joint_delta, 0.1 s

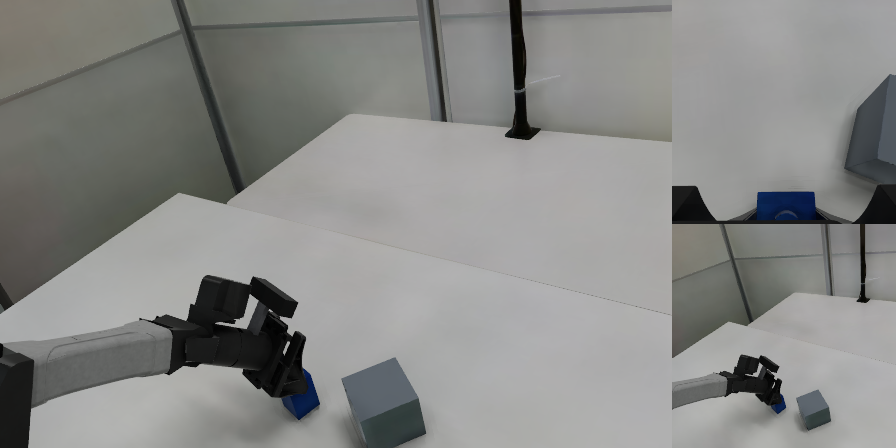R joints 6 112 79 -14 13 13, 490 20 61, 68 -15 -71, -21 -98 1, 42. Camera 114 -577 759, 58 62 -53, 61 -76 -22

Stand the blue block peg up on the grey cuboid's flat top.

R488459617350494489489
